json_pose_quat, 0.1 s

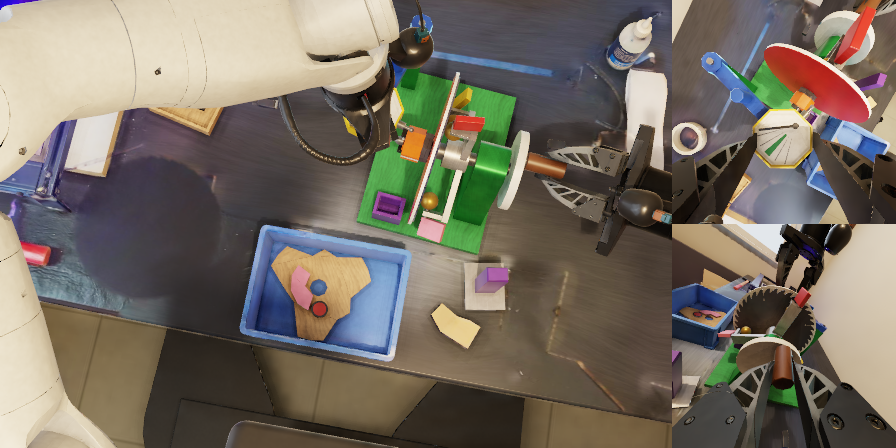R 431 -183 168, 28 90 -33, 86 -8 50, 22. L 450 23 199, 9 -15 -98, -88 -48 0, 66. Camera 107 1 1068, 23 4 -97, 18 -98 0
{"right": {"position": [0.431, -0.183, 0.168], "rotation": [0.205, -0.498, -0.645, -0.542], "gripper": 0.022}, "left": {"position": [0.450, 0.023, 0.199], "rotation": [0.043, 0.856, -0.509, 0.076], "gripper": 0.066}}

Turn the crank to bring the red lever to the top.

{"right": {"position": [0.430, -0.183, 0.168], "gripper": 0.000}, "left": {"position": [0.447, 0.013, 0.197], "rotation": [0.040, 0.871, -0.484, 0.078], "gripper": 0.025}}
